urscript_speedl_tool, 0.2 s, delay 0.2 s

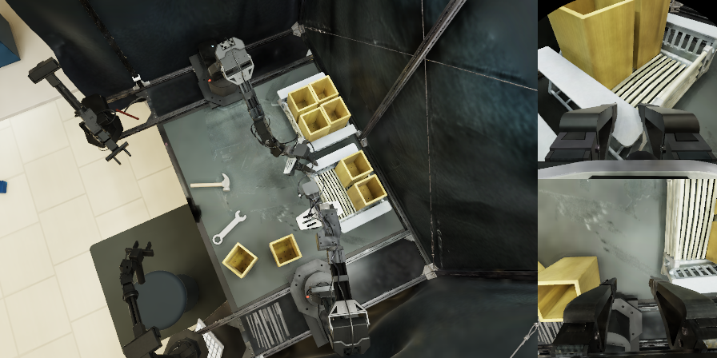R 161 1242 170, -4 99 12, 93 -1 38, 39. L 178 1329 379, 83 44 -35, -39 0 -92, 20. Camera 1426, 0 97 24, 100 0 0

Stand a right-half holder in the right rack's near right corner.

speedl(in_tool([-0.068, -0.100, 0.012, -0.01, -0.12, 0.02]), a=5) # right
rq_move(67) # right
speedl(in_tool([0.000, 0.000, 0.000, 0.01, 0.00, -0.01]), a=5) # left
rq_move(162) # left
